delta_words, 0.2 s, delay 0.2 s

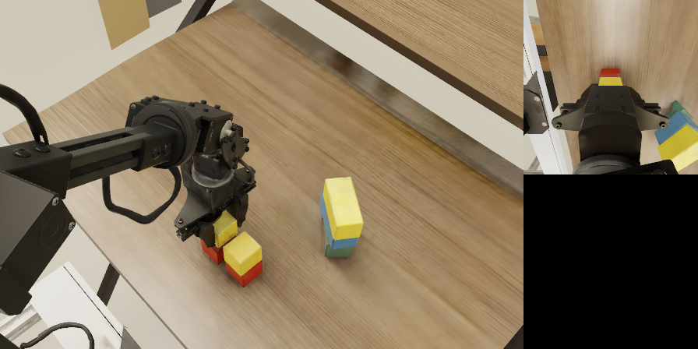R -45 532 322, -1 100 -1, 73 1 69, 28. Camera 592, 0 81 59, 100 0 0

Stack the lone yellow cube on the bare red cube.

R left 2 down 14 tipaway 0 open 22
